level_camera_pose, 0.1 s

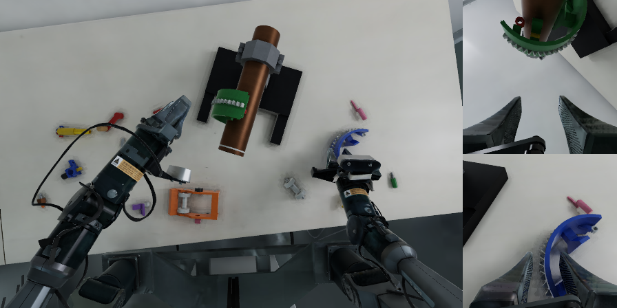R 283 642 15, 4 68 73, 100 -1 -4, 36. L -106 442 99, 52 31 79, -55 83 4, 50. Camera 696, -1 100 2, 100 1 0
R571661254504568573600499496036 L474610275552531579445583504050

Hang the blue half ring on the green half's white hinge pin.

R571660256505567574600499494036
